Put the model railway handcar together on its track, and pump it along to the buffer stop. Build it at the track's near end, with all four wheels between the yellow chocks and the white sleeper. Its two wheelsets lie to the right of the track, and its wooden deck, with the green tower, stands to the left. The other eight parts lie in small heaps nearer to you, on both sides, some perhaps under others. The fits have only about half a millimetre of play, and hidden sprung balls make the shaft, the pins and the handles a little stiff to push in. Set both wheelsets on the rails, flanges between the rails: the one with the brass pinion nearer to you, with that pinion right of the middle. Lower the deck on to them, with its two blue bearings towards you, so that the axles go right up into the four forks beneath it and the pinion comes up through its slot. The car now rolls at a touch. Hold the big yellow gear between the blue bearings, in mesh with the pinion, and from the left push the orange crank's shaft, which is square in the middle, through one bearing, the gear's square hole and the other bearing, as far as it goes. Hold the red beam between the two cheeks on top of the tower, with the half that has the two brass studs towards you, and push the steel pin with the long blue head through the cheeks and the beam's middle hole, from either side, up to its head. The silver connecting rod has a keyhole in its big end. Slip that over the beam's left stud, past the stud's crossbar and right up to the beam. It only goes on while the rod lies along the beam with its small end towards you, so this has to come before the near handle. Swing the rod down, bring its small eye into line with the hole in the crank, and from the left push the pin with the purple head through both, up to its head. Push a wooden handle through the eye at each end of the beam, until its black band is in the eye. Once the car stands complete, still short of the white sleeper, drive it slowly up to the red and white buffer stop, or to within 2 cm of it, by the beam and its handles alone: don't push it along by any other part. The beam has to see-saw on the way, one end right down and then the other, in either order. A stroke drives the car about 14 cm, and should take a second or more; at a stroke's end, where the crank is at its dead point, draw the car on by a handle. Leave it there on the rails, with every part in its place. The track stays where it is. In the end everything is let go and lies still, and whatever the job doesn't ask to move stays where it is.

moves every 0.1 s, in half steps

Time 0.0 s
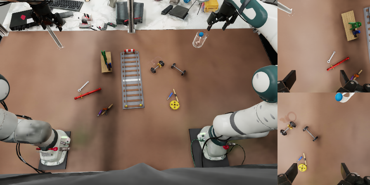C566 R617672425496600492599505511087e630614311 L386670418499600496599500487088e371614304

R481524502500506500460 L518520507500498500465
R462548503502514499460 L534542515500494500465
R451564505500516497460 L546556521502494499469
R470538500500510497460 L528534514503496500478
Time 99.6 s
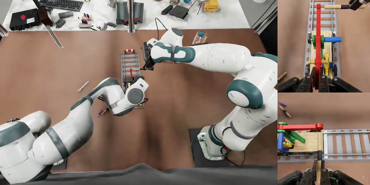C566 R516731397457590496493501600009e606619314 L497734354495589546600501509010e414633253

R501496502
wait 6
R496500498
R490502497
R485502496
R484504499
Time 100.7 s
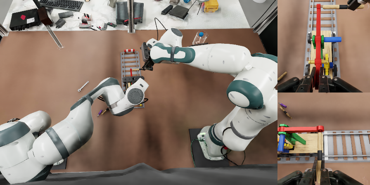C566 R514731397457590497493500600009e606619313 L497734354495589546600501509010e414633253

R486504501500500497490
R486504501
R483502501
R481500502
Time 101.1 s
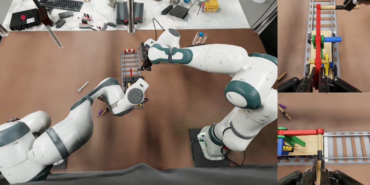C566 R512731397457590497493500600009e604620314 L497734354495589546600501509010e414633253

R477500500
R476500498
R474500499
R472500499
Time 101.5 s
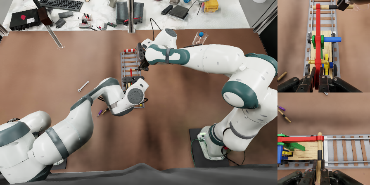C566 R507731396457590497493500600009e602621314 L497734354495589546600501509010e414633253

R472502499
R473502498
R477502500
R480500500
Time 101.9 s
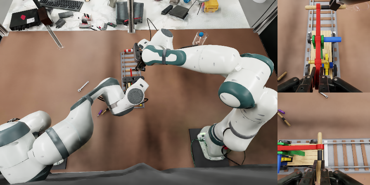C566 R502731396457590497493500600009e599622315 L497734354495589546600501509010e414633253

R483500501
R484502499
R484502499
R482502499
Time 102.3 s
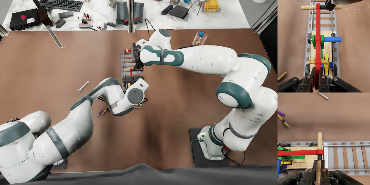C566 R500731396457590497493500600009e598623315 L497734354495589546600501509010e414633253

R487500500
R493500500
hold
hold
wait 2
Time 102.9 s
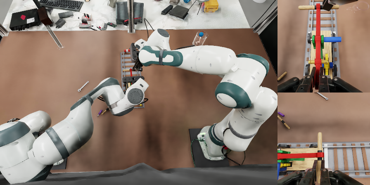C566 R498731396458590497493500600009e597623316 L497734354495589546600501509010e414633253

hold
hold
hold
hold
L500500500500500500520
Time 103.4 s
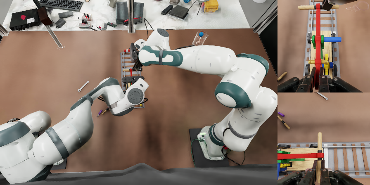C566 R498731396458591497493500600009e597623316 L497734354495589546600501509011e414633253

L500500500500500500520
L500500500500500500519
L497502500500500500510
hold
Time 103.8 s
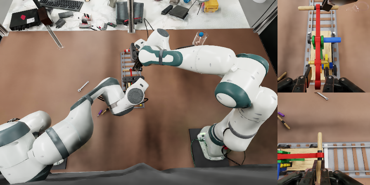C566 R498731396458591497493500600009e597624316 L497734354495589546600501509030e414632253

hold
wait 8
L499472486
L498444474
L485438471499496498500
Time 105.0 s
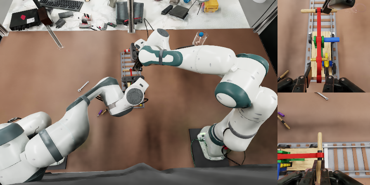C566 R498731396458591497493500600009e597624316 L497727350496589546600500509030e410631251

L475452481499490496500
L460482500500482490500
L454498505501478484500
L447514513500474480500
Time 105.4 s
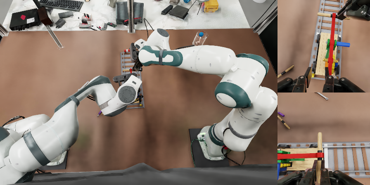C566 R498731396458591497493500600009e597624316 L489723350497589545597492523030e403628248

L446518518500470477500
L446516518500468477500
L448512517501468479500
L446512516500470477500
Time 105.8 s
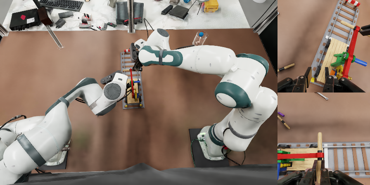C566 R498731396458591497493500600009e597624316 L478727354501590545586477545030e399628245

L446512518499470478500
L445512520499468478500
L447510520499468478500
L451510518499470478500
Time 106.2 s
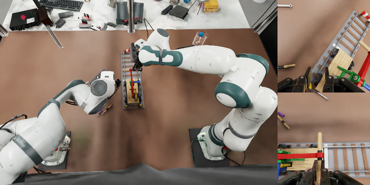C566 R498731396458591497493500600009e597624316 L466730359505590544569465564030e396628243

L446512518497470477500
L447510520497468477500
L448512517497468477500
L449512516496470478500
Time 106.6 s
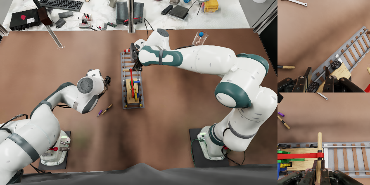C566 R498731396458591497493500600009e597624316 L454732363509590543545458579030e393627243

L449512519496470478500
L450510520496470478500
L450512520496470478500
L451512518495468476500
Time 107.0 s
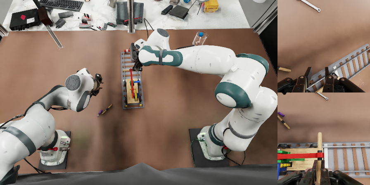C566 R498731396458591497493500600009e597624316 L443735367513590543518456588030e391624246

L449512519495468476500
L450510520496470478500
L450510520494470479500
L450510520493470478500e494486525
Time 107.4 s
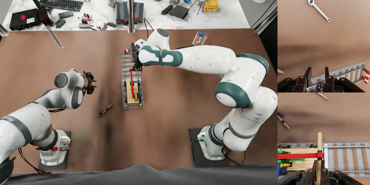C566 R498731396458591497493500600009e597624316 L432738371516589542490459591030e389621252

L450510520493470478500e493486528
L450510520493470478500
L450512520493470478500
L450510523493470478500
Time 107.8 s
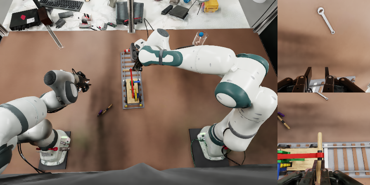C566 R498731396458591497493500600009e597624316 L420741375521589541463468587030e387618259

L449510522491470479500
L451508522491470479500
L450508523491470479500
L453522523491472479500
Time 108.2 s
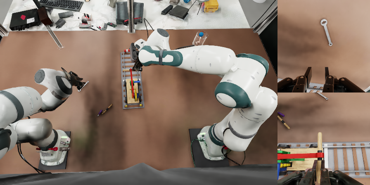C566 R498731396458591497493500600009e597624316 L409744378524588540440481578030e384615268

L455532524491472479500
L464550522494478482500
L471556522496482488500
L481552517497484490500
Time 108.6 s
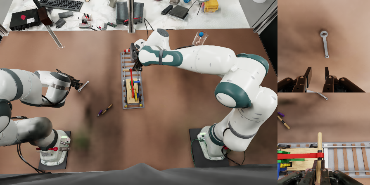C566 R498731396458591497493500600009e597624316 L401755381528588539427493568030e380613286

L483542518500488493500
L488532514501492494500
L493528510499494496500
L496520511499496496500
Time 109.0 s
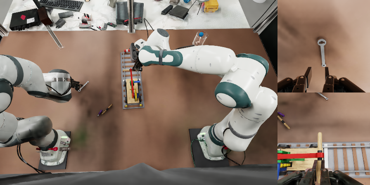C566 R498731396458591497493500600009e597624316 L398763382529588538423498563030e376614300

L494514512502496496500
L496512511
L497510510502496499500
L497510510500496497500
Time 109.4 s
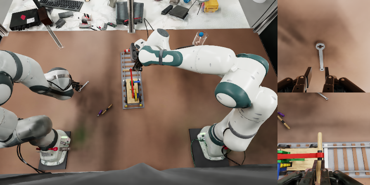C566 R498731396458591497493500600009e597624316 L397766382529587539421499562030e374615305

L497508510
L497510510500498497500
L497506510
L500500510
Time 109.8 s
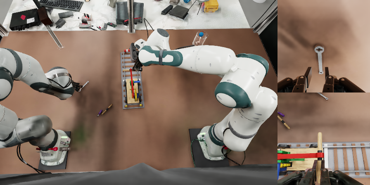C566 R498731396458591497493500600009e597624316 L396769382530588538421500561030e372616309

L502494509
L502494509
L502494509
L501496504
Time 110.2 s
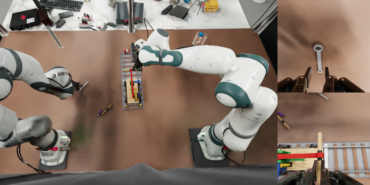C566 R498731396458591497493500600009e597624316 L396768383530587539420500561030e372616309

hold
hold
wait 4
L501516502
L502528503
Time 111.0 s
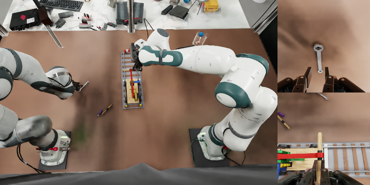C566 R498731396458591497493500600009e597624316 L397768383530587539421499561030e372616310

L504530505
L502524509
L502518503
L506520501
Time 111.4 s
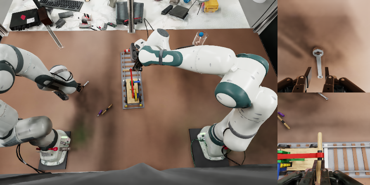C566 R498731396458591497493500600009e597624316 L397773384530587539420500561030e369619317

L500516503
L501514504
L502514503
L504518502
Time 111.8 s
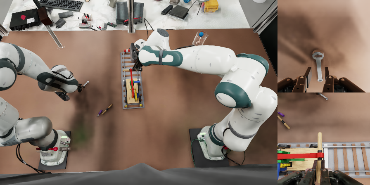C566 R498731396458591497493500600009e597624316 L398776384530587539420500561030e369620320

L500514503
L498510501
L500506500502500499470
L501504502500500500470
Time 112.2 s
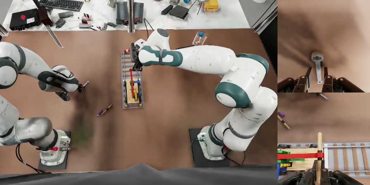C566 R498731396458591497493500600009e597624316 L398778385530587540420500560026e369621322

L500504500499500498474
L500502500499500498483
L499504498500500500492
L499504498500500500492
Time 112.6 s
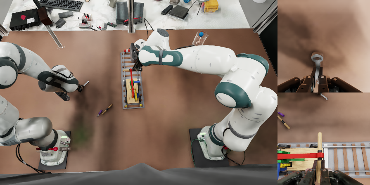C566 R498731396458591497493500600009e597624316 L398778385530587540420500560008e368621322

L499504498500500500492
hold
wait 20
L500470497498504501492
L501438494498508501492
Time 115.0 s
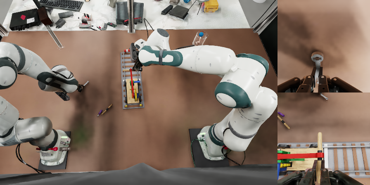C566 R498731396458591497493500600009e597624316 L398775385531587539421500562008e369620319

L503424490500516500492
L508442481500524500492
L509472476496532498492
L505478484499536498492
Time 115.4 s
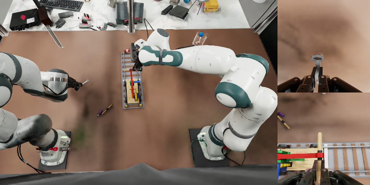C566 R498731396458591497493500600009e597624316 L400765382538587532435500576008e374614302

L507482482500538497492
L507482480502538496492
L507480482504536495492
L507480482504536495492
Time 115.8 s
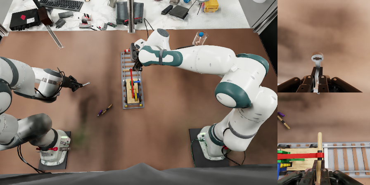C566 R498731396458591497493500600009e597624316 L402762378547585523456500590008e376613296

L508482481506538495492
L508482481507538492492
L508482481508536491492
L508482481508536491492
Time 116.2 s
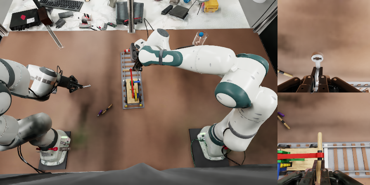C566 R498731396458591497493500600009e597624316 L404758374557581512485496599008e376612294

L518480484510536490492
L524478485510536490492
L526480485510534487492
L531482484510534487492
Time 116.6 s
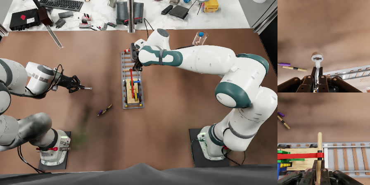C566 R498731396458591497493500600009e597624316 L410754370566575502511488599008e375612294

L534482485514532485492
L535484486514532485492
L536482485515530484492
L536482485515530484492
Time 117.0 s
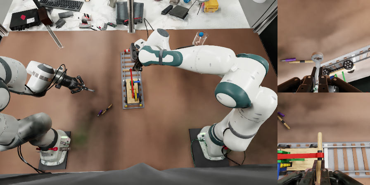C566 R498731396458591497493500600009e597624316 L418750366574567493531475592008e374613296

L535482486517530482492
L535484483517530482492
L535484486515528481492
L536484485517528479492
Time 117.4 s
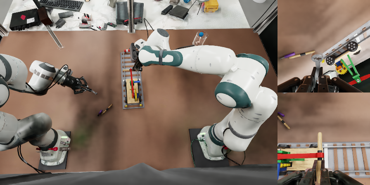C566 R498731396458591497493500600009e597624316 L425747362580558484546459579008e372613299

L535482486519526478492
L535482486519526478492
L536482485519524478492
L539484485520522477492
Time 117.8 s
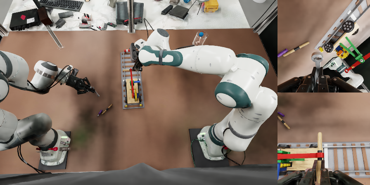C566 R498731396458591497493500600009e597624316 L433743359585547476551441563008e370614304

L544484485519520475492
L549484485521520474492
L557482489521520474492
L562484488521518474492
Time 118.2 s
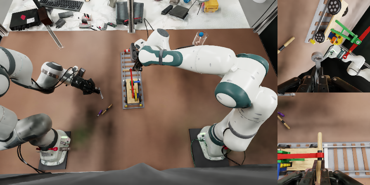C566 R498731396458591497493500600009e597624316 L443739355588535469546423545008e368616311

L563484487522516473492
L563484487522514473492
L566482488521514471492
L566482488521514471492
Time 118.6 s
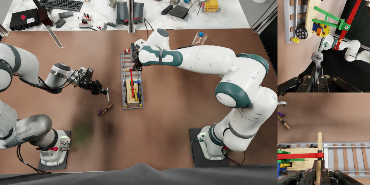C566 R498731396458591497493500600009e597624316 L457736351590522463533409526008e367619318

L564484489523510470492
L563484487523508470492
L565484486523508470492e512522539
L566486488521508471492e514526542
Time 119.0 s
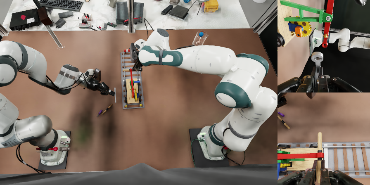C566 R498731396458591497493500600009e597624316 L468732349591510460515402511008e367624326

L562492493516506478492
L550496497511502484492
L538500501509500488492
L533502500505500494492
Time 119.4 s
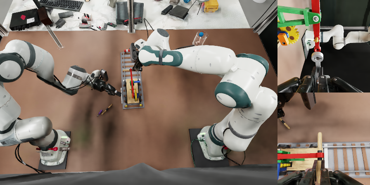C566 R498731396458591497493500600009e597624316 L478731347591501458502400501008e369628333

L530506503
L525504503
L520504503503500500492
L517504502
